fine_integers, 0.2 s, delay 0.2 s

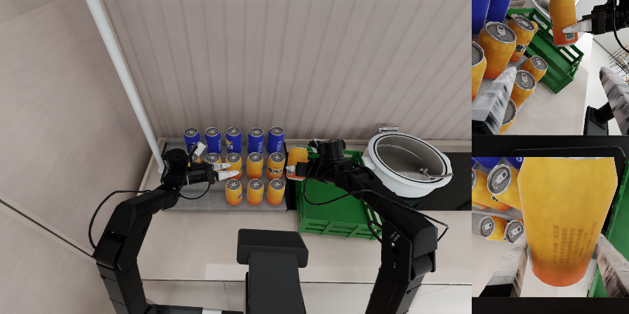R 441 -140 247, 63 42 -65, 23 -90 -36, 66. L 400 94 281, 34 -93 -9, -76 -33 55, 90. Camera -46 46 843, 66 4 -75, 6 -100 -1
44097,-13975,24735,-25142,-1107,-9943,6597,40004,9421,28067,16771,-5434,9951,8995

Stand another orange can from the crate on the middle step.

41636,-2134,25979,-22619,-8438,-10590,2544,40004,9430,28070,16776,-5433,9954,9000
